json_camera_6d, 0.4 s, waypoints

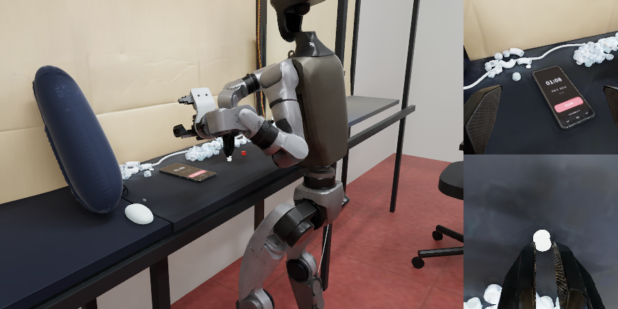R -9 -4 1323, 1 96 29, -39 27 -88, 12. L -101 -67 1035, -46 4 89, 87 -17 46, 82. Camera 404, -1 -96 -29
{"right": {"position": [-0.009, -0.004, 1.323], "rotation": [0.920, 0.103, -0.378, -0.392, 0.275, -0.878], "gripper": 0.012}, "left": {"position": [-0.101, -0.067, 1.035], "rotation": [-0.167, -0.985, -0.044, 0.871, -0.168, 0.462], "gripper": 0.082}}

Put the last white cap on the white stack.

{"right": {"position": [-0.009, -0.002, 1.324], "rotation": [0.920, 0.103, -0.379, -0.392, 0.274, -0.878], "gripper": 0.008}, "left": {"position": [-0.101, -0.068, 1.035], "rotation": [-0.166, -0.985, -0.043, 0.871, -0.167, 0.462], "gripper": 0.082}}
